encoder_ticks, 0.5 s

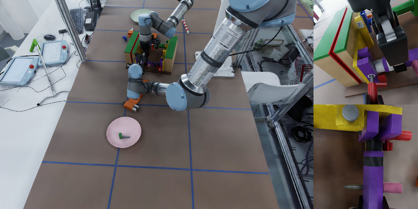R joints 32 -33 67 -72 117 -100, 499 61 64, -2 21 -98, 18 96 20, 31. L joints -43 -130 -52 -186 -124 20, 566 126 70, 13 -75 -64, -91 17 -38, 16. Camera 377 1112 1026, 3 -58 -82, -100 -4 0
2412,1670,2811,1224,3376,909,31,1560,574,1460,-68,633,2273,16

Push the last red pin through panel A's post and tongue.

2412,1670,2811,1224,3376,909,0,1551,558,1478,-62,596,2246,0
